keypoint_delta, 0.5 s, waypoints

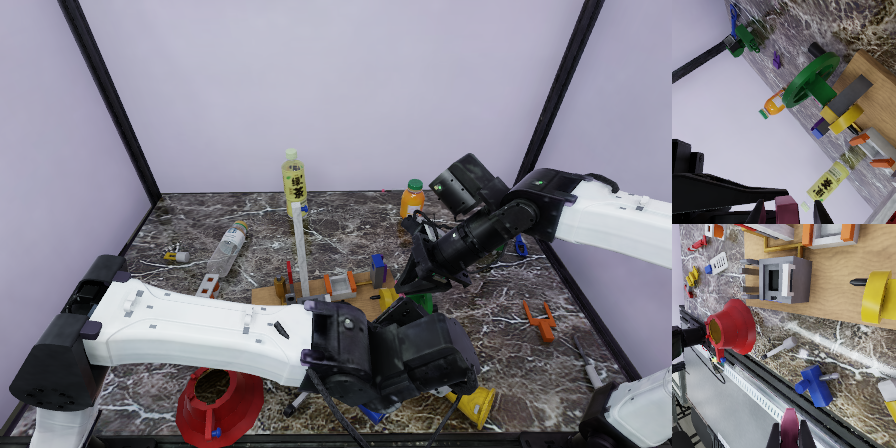R 105 448 361, -63 78 1, 77 62 16, 10. L 103 455 319, 35 47 81, -63 75 -17, 28. Camera 653, -1 65 76, 100 1 0

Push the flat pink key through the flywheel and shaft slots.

R500499500509508500494496497 L500494494503497501497503499
